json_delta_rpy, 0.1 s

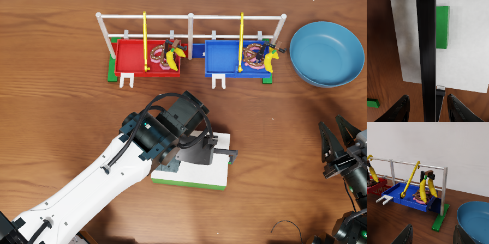R 259 -253 238, 93 37 -4, 37 -93 0, 34. L 239 72 146, 26 -3 -96, -96 12 -26, 33. Camera 28 32 901, 33 1 -94, 1 -100 -1

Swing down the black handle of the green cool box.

{"left": {"position": {"x": 0.6, "y": -0.2, "z": -1.8}}}
